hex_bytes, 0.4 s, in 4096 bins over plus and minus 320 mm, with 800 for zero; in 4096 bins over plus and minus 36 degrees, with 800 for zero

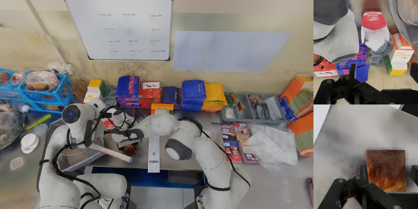R -199 1219 439, 14 91 -38, -93 -1 -36, 76. L -321 833 505, -1 86 51, -100 -3 3, 88. Camera 1230, 0 82 57, 100 1 0

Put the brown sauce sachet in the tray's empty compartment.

7FF800801800800800231800800800800800800000
